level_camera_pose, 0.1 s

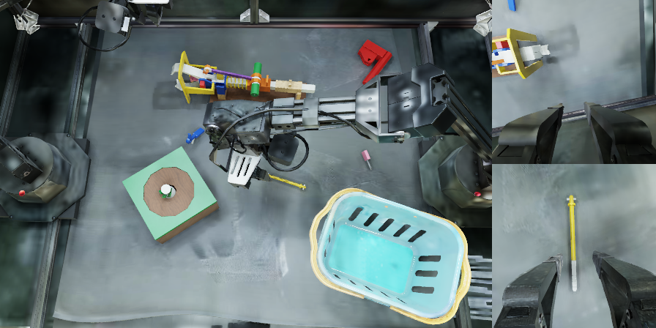R 41 810 257, 50 85 -18, -34 0 -94, 30. L -214 686 551, 1 100 0, -97 1 26, 24. Camera 862, -2 95 32, 100 2 0
R510703314550585482466500406030 L446672388501600500403501526024

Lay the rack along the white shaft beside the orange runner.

R509704315550585483466501406022 L446672388501600500403501526022
